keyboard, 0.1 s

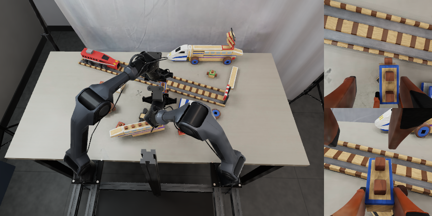R -15 823 570, 16 43 89, 99 -8 -13, 31. L -33 761 609, 16 92 36, 98 -10 -17, 50. Camera 903, -1 86 50, 100 2 0

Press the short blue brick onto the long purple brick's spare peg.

R> x14 L> d3 f3 s1 z2
